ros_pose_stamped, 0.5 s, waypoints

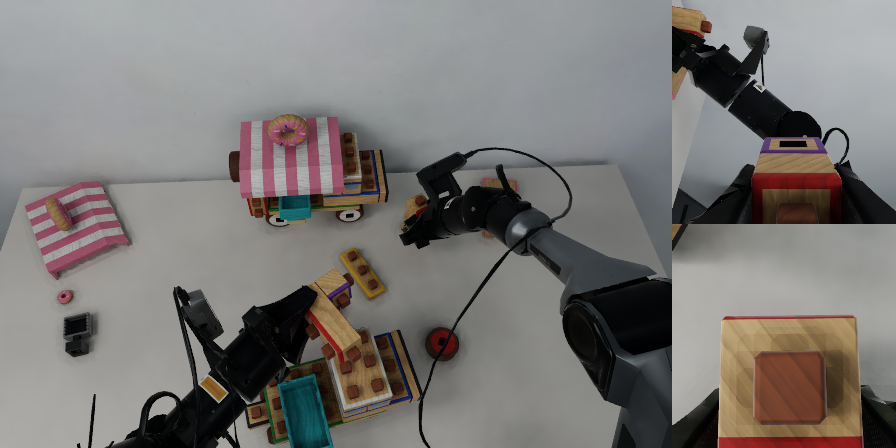R 486 -159 47, 44 24 -87, 47 -88 0, 51. L 265 38 226, 74 -68 -3, 13 10 99, 31. Camera 14 15 800, 54 -3 -84, -5 -100 0
right_pose: {position: {x: 0.4856, y: -0.1586, z: 0.0469}, orientation: {x: -0.937, y: -0.234, z: -0.250, w: 0.064}}
right_gripper: {position: 0.0505}
left_pose: {position: {x: 0.2652, y: 0.0380, z: 0.2259}, orientation: {x: 0.632, y: 0.341, z: 0.227, w: 0.658}}
left_gripper: {position: 0.0311}

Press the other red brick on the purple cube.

right_pose: {position: {x: 0.4932, y: -0.1539, z: 0.0353}, orientation: {x: -0.937, y: -0.230, z: -0.253, w: 0.066}}
right_gripper: {position: 0.0515}
left_pose: {position: {x: 0.2682, y: 0.0369, z: 0.2327}, orientation: {x: 0.626, y: 0.340, z: 0.232, w: 0.662}}
left_gripper: {position: 0.0002}
